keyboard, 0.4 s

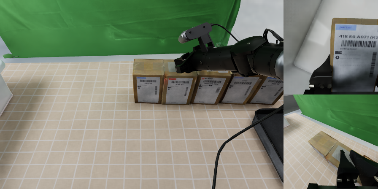R 117 344 447, -45 56 69, 83 -1 55, 22. L -686 450 176, -13 97 22, 87 0 49, 82. Camera 519, -2 75 67, 100 2 0

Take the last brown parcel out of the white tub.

R> x1 L> d32 r74 w9 k2 e9 j5 x20
